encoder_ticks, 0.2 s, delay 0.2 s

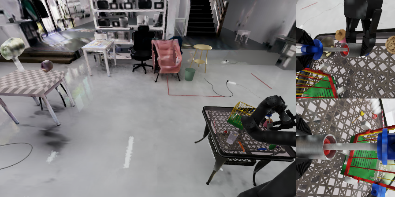R joints 11 -60 12 -139 -51 50 4, 347 -143 88, 45 56 -69, 75 -66 -6, 41. L joints -56 22 -54 -111 -43 -35 -81, 400 -95 231, 31 -49 -82, 29 87 -40, 12. Camera -163 1197 1055, 77 -23 -59, -29 -96 0
2171,1368,2179,464,1469,2612,2098,41,1414,2298,1431,789,1560,1653,1128,12

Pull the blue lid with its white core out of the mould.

2171,1368,2179,464,1469,2612,2098,0,1369,2303,1454,806,1616,1641,1104,0
